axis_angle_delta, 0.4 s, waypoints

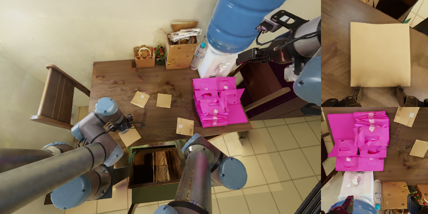R 372 -367 443, 49 -2 -87, 0 100 -2, 88. L 289 178 9, 0 0 -100, -51 86 0, 63. Camera 71 -7 769, 40 -7 -91, -9 -100 3

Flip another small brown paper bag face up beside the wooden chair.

left position: -5.8 -3.3 0.0; rotation: -0.03 -0.01 1.00 2.4; gripper: 6.2
